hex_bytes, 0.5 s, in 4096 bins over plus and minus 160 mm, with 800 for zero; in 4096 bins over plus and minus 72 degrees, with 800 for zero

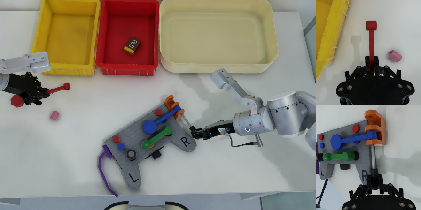R 138 802 237, -61 79 8, 71 50 49, 13. L -291 801 349, 46 88 14, 30 -1 -95, 8. Camera 857, 3 93 37, 100 -3 0

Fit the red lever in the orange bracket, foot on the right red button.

800800800800800800FFFC20A6D9C984E7A2763FFF
